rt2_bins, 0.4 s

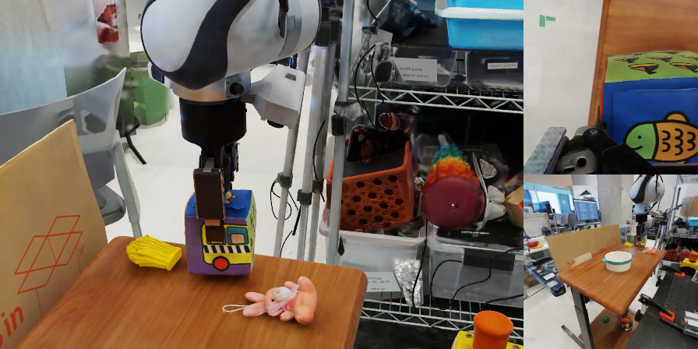R 581 -299 67, -3 -1 -100, -22 97 0, 72. Camera 294 422 502, 28 -86 -43, -95 -31 0

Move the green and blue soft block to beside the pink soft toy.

0 127 129 121 128 129 127 163
